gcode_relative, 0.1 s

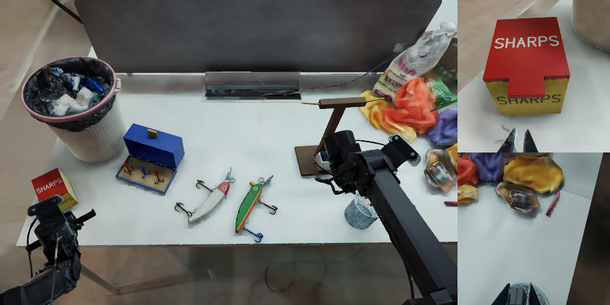R 385 -362 236, 34 -78 -52, -91 -41 2, 12. L 315 477 73, 71 55 -45, 61 -79 0, 4. Camera -1 6 867, 57 2 -82, 5 -100 1

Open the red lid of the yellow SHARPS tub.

T1 G91 G1 X0.2 Y-0.2 Z-0.5 A0.0 B0.0 C0.0 S0.0
T2 G91 G1 X0.3 Y-0.6 Z0.0 A0.1 B0.1 C-0.1 S4.2
